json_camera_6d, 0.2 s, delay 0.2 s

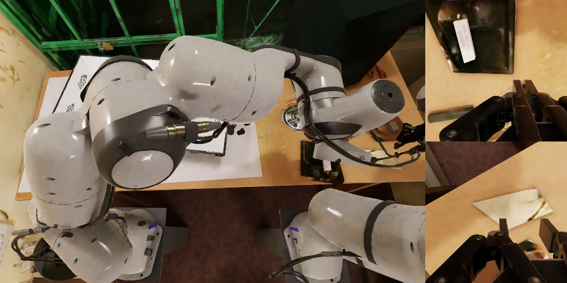R 639 23 732, -2 48 88, -88 -42 21, 44. L 347 -7 738, 7 23 97, -98 -17 11, 9. Camera 833, -4 -37 -93
{"right": {"position": [0.639, 0.023, 0.732], "rotation": [-0.466, 0.774, -0.428, -0.885, -0.417, 0.208], "gripper": 0.044}, "left": {"position": [0.347, -0.007, 0.738], "rotation": [-0.192, 0.958, -0.211, -0.979, -0.173, 0.106], "gripper": 0.009}}

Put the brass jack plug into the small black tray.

{"right": {"position": [0.639, 0.023, 0.732], "rotation": [-0.466, 0.774, -0.428, -0.885, -0.417, 0.208], "gripper": 0.044}, "left": {"position": [0.383, 0.028, 0.743], "rotation": [-0.216, 0.958, -0.191, -0.973, -0.195, 0.121], "gripper": 0.000}}
